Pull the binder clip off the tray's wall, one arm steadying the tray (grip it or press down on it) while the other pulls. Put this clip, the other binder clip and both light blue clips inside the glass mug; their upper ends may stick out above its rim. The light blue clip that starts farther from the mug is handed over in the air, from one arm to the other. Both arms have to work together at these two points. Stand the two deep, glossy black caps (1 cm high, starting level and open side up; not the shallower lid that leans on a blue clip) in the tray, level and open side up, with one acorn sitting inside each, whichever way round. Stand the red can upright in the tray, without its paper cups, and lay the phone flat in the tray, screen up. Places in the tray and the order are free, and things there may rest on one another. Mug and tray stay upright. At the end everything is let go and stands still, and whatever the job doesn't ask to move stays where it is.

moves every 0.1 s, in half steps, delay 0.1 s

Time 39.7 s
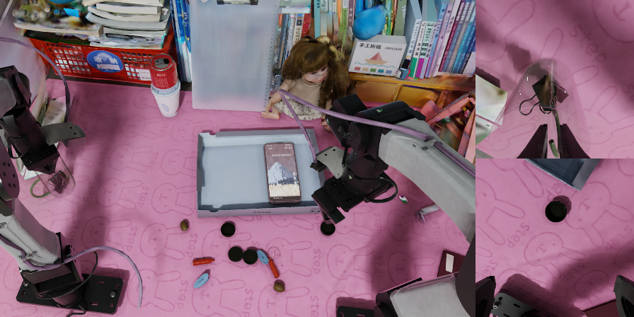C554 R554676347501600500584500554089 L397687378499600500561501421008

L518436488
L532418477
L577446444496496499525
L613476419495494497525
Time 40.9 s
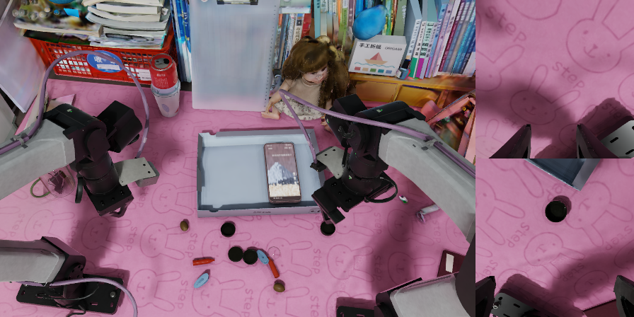C554 R554676347501600500584500554089 L443682349499600501556501417032

L628528416500460498500
L631528420500460498500
L636524425501462496500
L645518427502464491500
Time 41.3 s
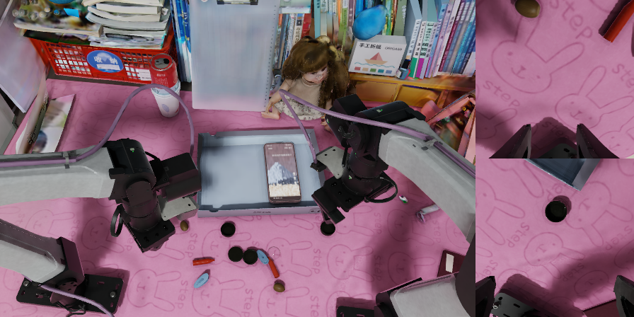C554 R554676347501600500584500554089 L462687334495600499561502421032

L627526439502468489500
L606538447502474491500
L565546469501478494500
L542548484501484494500
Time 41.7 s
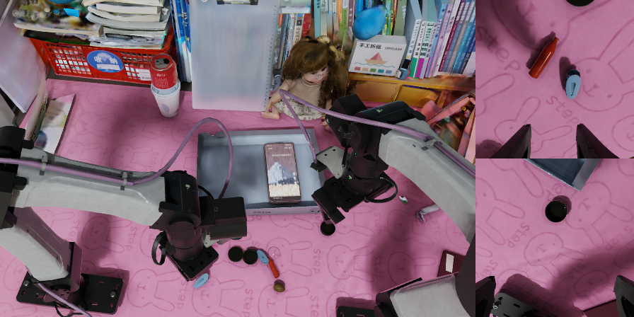C554 R554676347501600500584500554089 L479692324497600500568502426032

L525530493500488492500
L511520494499494496500
L505512493
L503510493
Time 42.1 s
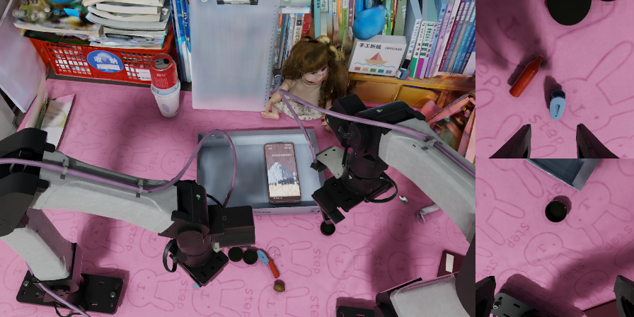C554 R554676347501600500584500554089 L483696323500600501572500430032

L498510492
L498510492
L497508493
L497508493
L497508493
L497508493
L497508493
L497508494
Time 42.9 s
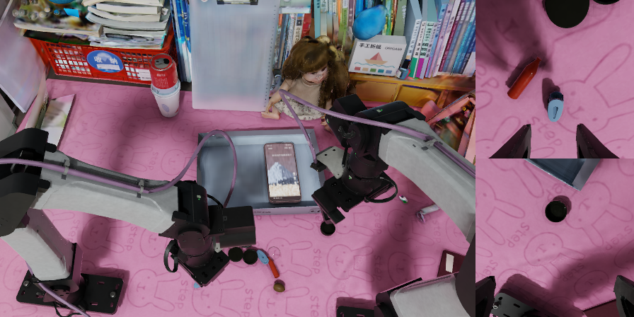C554 R554676347501600500584500554089 L484696323501600501572500431032

L497506496
L498504498
hold
L498502498
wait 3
L497506496500506500500
L495512495500512500500
L495518495500520500500
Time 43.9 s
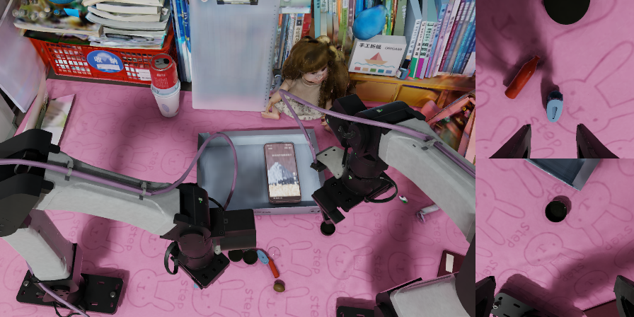C554 R554676347501600500584500554089 L483698323500600500572501430032

L497520494500526500500
L501528496500522498500
L504538497500516498500
L506542499500510498500
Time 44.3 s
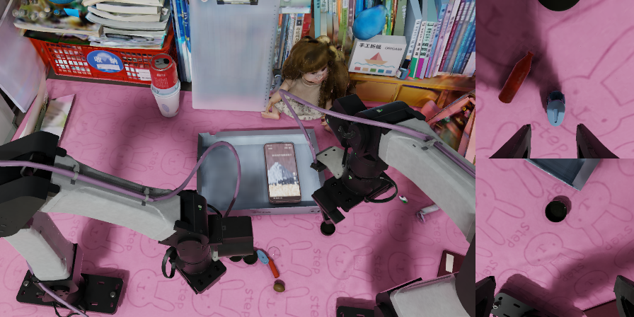C554 R554676347501600500584500554089 L482701322498600500566501425032

L508540500501506496500
L512524500501506494500
L512510500501504494500
L513504502501504494500
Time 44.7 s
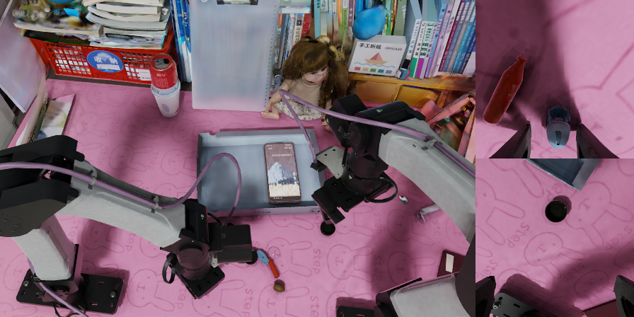C554 R554676347501600500584500554089 L481707321497600500564502423032

L510504500501504496500
L510504500501504496475
L510502500501504496475
L507502503502504498487
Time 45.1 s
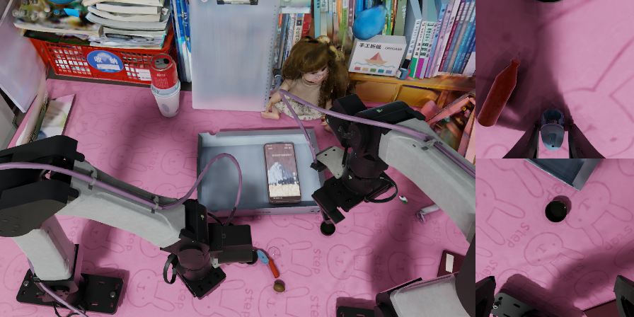C554 R554676347501600500584500554089 L482707321499600499564500423018

L503502504502502498494
L503502504502502498494
L503502504502504498494
L503480504
L503458504
R482506493500492500460 L490426512
R463512489500486500460 L481394520
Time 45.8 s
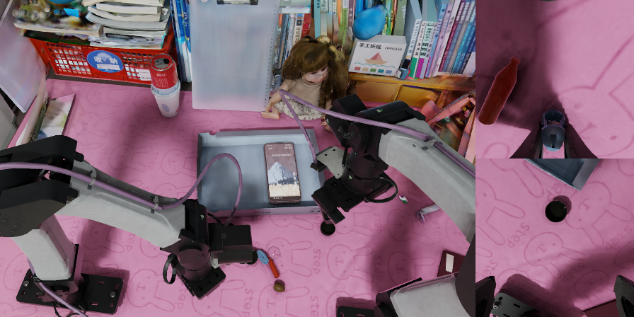C554 R554676347501600500584500554080 L481706321498600499564501423014

R435522478500474500462 L442400548
R415534474500470498483 L402420570
R392544468500464500491 L364446587500502508490
R377548467502460500500 L347462585498508511490
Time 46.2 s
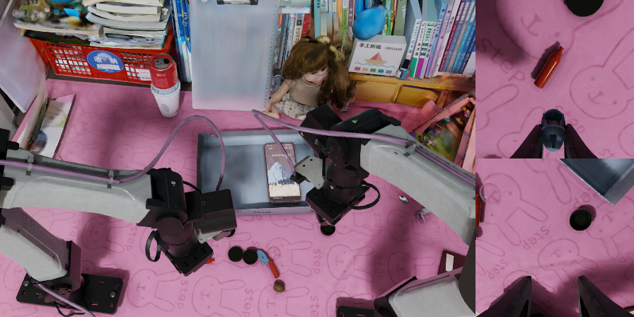C554 R544678343501600499574500567034 L475692329504600501566498425014

R369550466502460502500 L350466580498512511490
R368548469505460503500 L354466577500518508490
R393550482505470505500 L358464574499522506490
R409550495508478509500 L360464574497524505490
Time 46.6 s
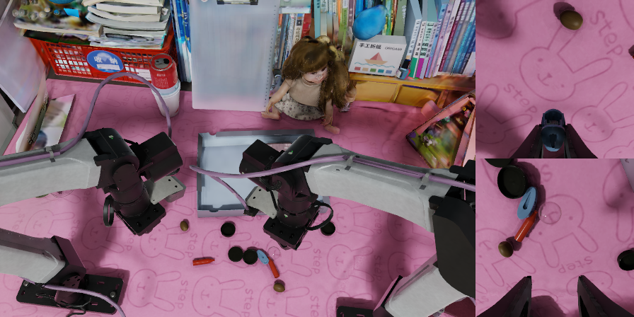C554 R525687335505600497554500584034 L452686345502600501571499429014

R442548505508490509500 L363464571497528505490
R463546509505496507500 L370460576498530502490
R479532506505500505500 L376456583502532502490
R490522502 L374458586502532502490
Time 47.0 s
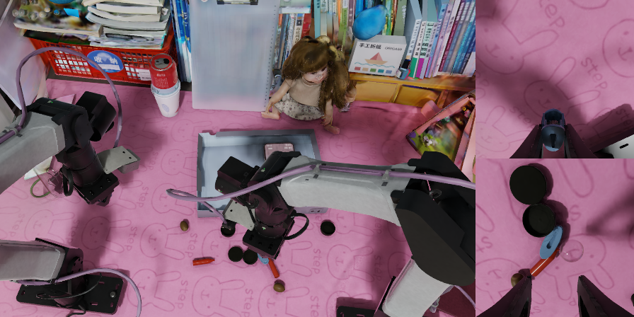C554 R516694335502600499548500588034 L429682358500600499572499431014

R492512500 L374458586502530502490
R496508499 L374458584502528502490
R497508496 L388466575502526502490
R497506496 L400474564502522502490
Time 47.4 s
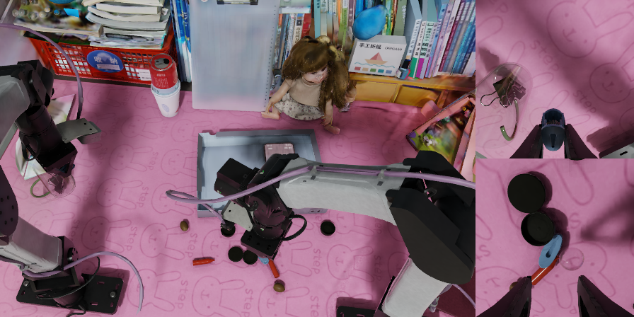C554 R516695336501600500548500588034 L408678373500600499569499428014

R499506496 L435496541500520502490
R499508496 L458512523500516500490
R499506496 L479512508500512502490
R499506496 L487502507502508502490
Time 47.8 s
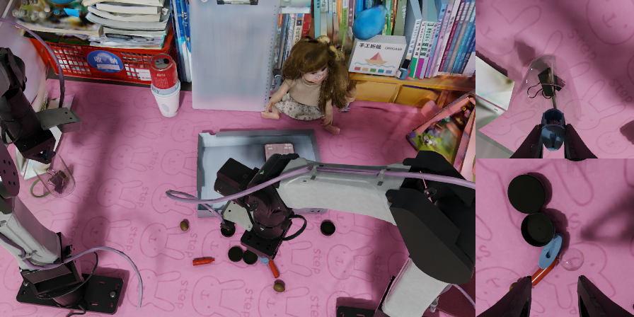C554 R515695336501600500548500588034 L398678379500600498565498424014

R499508496 L491498504
R499506496 L492498502
R499506496 L492498502
R499506496 L492498502
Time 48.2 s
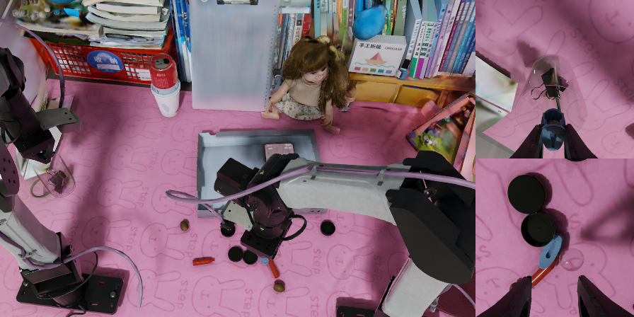C554 R515695336501600500548500588034 L398679380500600498563499422014

R499508496 L492498502
R499506496 L494498501
R499506496 L494498501
R500506498 L496498501
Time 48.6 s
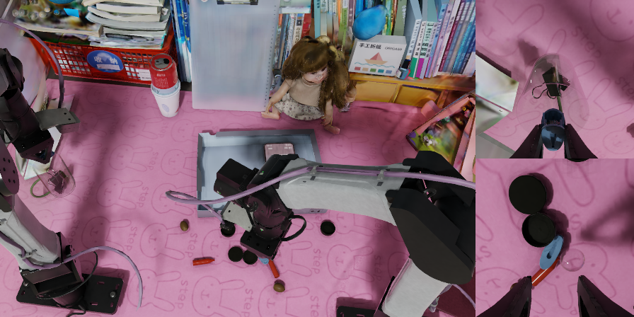C554 R515695336501600500548500588034 L397679380500600499562499422014

R502506498
R502506498
R502506498
R500506498
R500516498
R499526496500498500500
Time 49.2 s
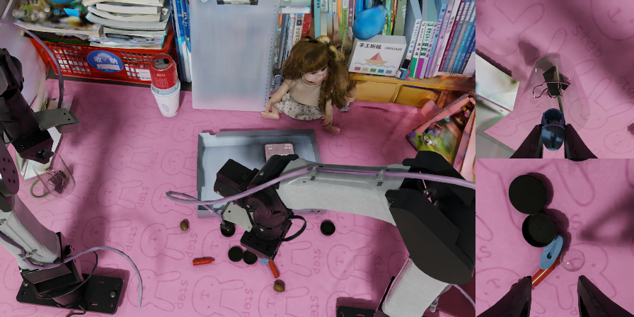C554 R515695336501600500548500588034 L397679380500600499562499422014

R499536496
R498538498500496500500
R494536501
R492536502502494502500
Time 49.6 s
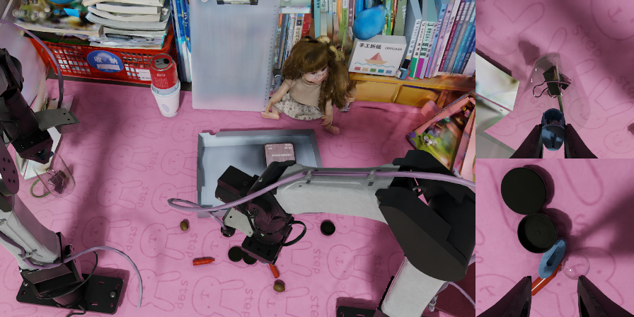C554 R516700335502600499548500588034 L397679380500600499562499422015

R492534502502494502500
R492534502502492502500
R493522503502492502500
R494514501502494502500
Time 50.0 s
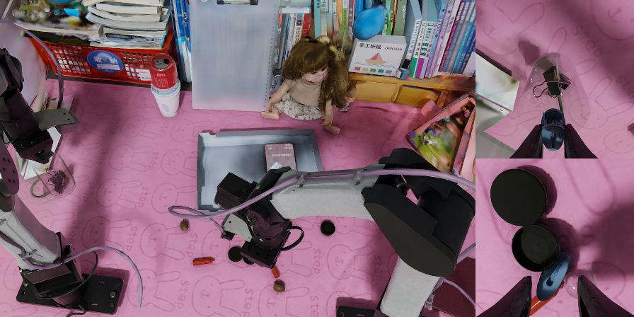C554 R515705335501600500547500588034 L397679380500600499562499422015

R500510498
R502508498
R500506498
R502506498
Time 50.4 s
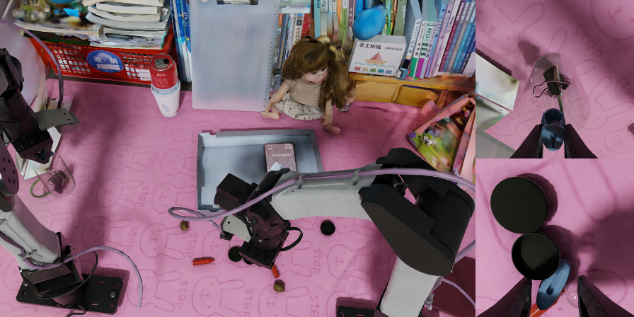C554 R515706335500600500547500588034 L397679380500600499562499422015

R502506498
R502504498
R502504498
R502504498
R502504498
R502504498
R502504498
R502504498
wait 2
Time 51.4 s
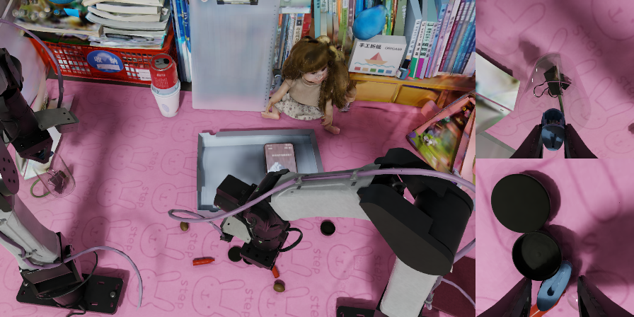C554 R515706335501600500545500589034 L397678380500600499562499422015

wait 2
R500500500500528500492 L500512500
R502500500500556500492 L500526498
R504500497500580500491 L502542498
R504500497500594500495 L502556491
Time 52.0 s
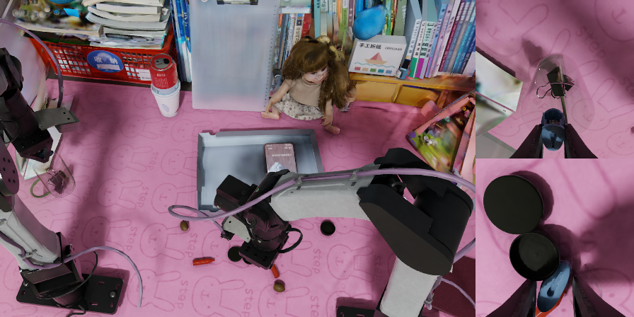C554 R515707335501600500556500583026 L396679381499600500562500422015

R502498500500572502484 L501556494
R498496502500548502486 L499550496
R498496502500528502492 L500536500
R498496502500516502493 L502524498
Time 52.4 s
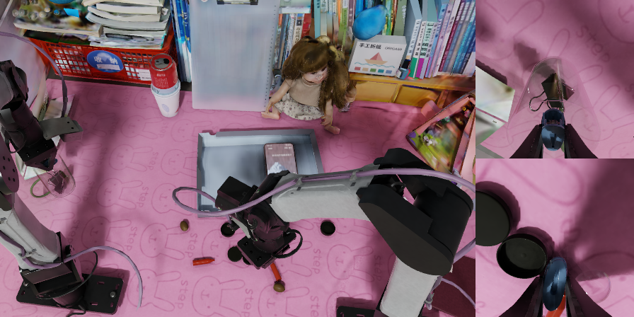C554 R516707334502600499578499563016 L396686380499600500563500422015

R498496502500512502493 L502518498500500500514
R498496502500508502490 L503516493498500498508
R501488504500514502490 L504516491496500499505
R505480503500520502490 L504514489
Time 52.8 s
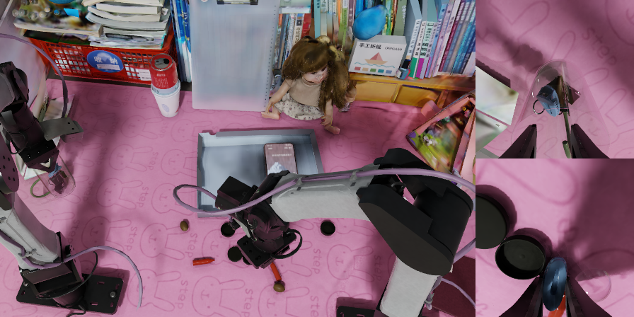C554 R516707334502600499580499560016 L396687381499600501563502422023

R507470505500526502490 L504492489
R509462506500530502490 L504472489
R507440507503526504490 L512442488497500496500
R504422509503522504490 L520418486499502494500
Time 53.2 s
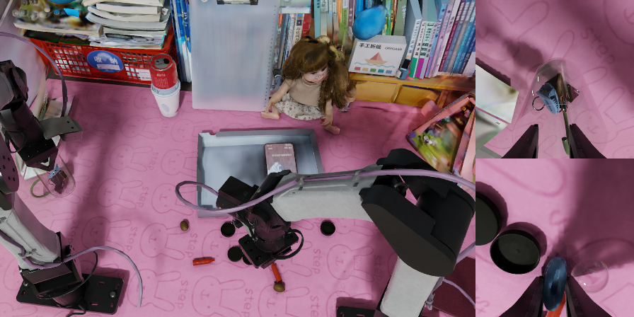C554 R517706334503600498584498554016 L396685381499600501563501422022

R494414513504514511490 L548430472511504482539
R491416516504508520490 L576448463521506470539
R491432516505502534490 L613472452532510453521
R485442517507496546490 L637486449540512443500
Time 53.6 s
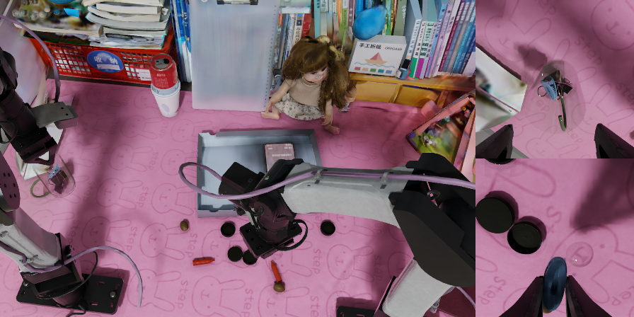C554 R517696336497600501587502549016 L400674380504599511562506422060

R476448521510488563490 L658490453545520428500
R464452525514482575490 L670482465548528419500
R448446535527472584490 L678476472548536411500
R435436541538464592490 L684472470545542408500
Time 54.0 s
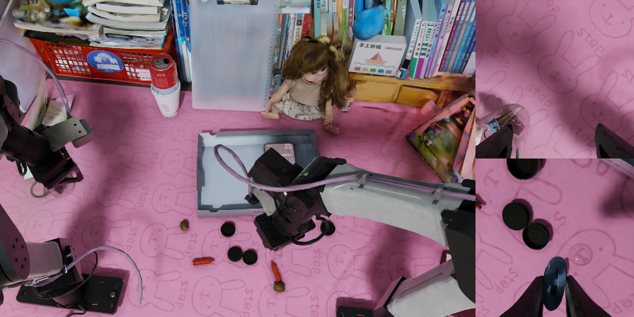C554 R517691337472596503583522551016 L420673369533590528558504419060

R428428547551458596490 L683466467539550405500
R426418549562454598490 L680460463535556406500
R424410551571452594490 L666454464525558410500
R426402551579452591490 L654454462520558415500
